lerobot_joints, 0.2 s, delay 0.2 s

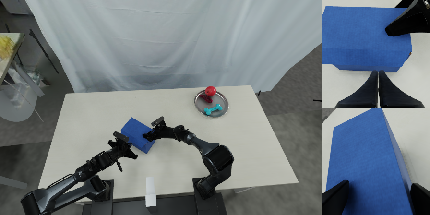R joints 6 93 -46 86 27 -75, 281 23 146, 30 73 -62, 64 -63 -43, 73. L joints -56 50 -36 19 42 -31, 187 123 199, 58 -35 -73, -51 -86 1, 0. Camera -149 -11 1054, 56 -4 -83, -3 -100 3
{"right_j1.pos": 6.0, "right_j2.pos": 93.2, "right_j3.pos": -46.4, "right_j4.pos": 86.4, "right_j5.pos": 26.8, "right_j6.pos": -74.9, "right_grip.pos": 73, "left_j1.pos": -56.2, "left_j2.pos": 49.6, "left_j3.pos": -35.6, "left_j4.pos": 19.4, "left_j5.pos": 42.2, "left_j6.pos": -31.1, "left_grip.pos": 0}

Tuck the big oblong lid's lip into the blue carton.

{"right_j1.pos": 6.0, "right_j2.pos": 90.6, "right_j3.pos": -49.1, "right_j4.pos": 77.6, "right_j5.pos": 27.3, "right_j6.pos": -65.6, "right_grip.pos": 72, "left_j1.pos": -47.0, "left_j2.pos": 57.9, "left_j3.pos": -43.6, "left_j4.pos": 5.4, "left_j5.pos": 51.6, "left_j6.pos": -12.6, "left_grip.pos": 0}
